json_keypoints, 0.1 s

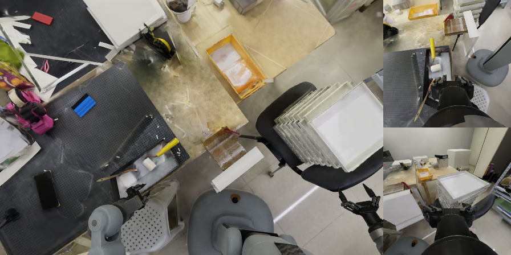R 296 -342 127, 78 22 -59, 26 -96 -1, 102. L 189 481 105, 32 -22 -92, -78 -62 -12, 29. Camera 298 305 1200, 15 2 -99, 11 -99 0
{"right": {"points": [202.4, -368.4, 198.1, 279.7, -283.6, 127.9, 311.7, -401.2, 126.8]}, "left": {"points": [151.5, 506.8, 215.8, 170.3, 465.5, 102.0, 208.3, 495.9, 107.8]}}

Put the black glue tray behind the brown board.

{"left": {"points": [146.8, 511.3, 213.7, 165.8, 469.0, 100.2, 204.5, 500.9, 106.0]}}
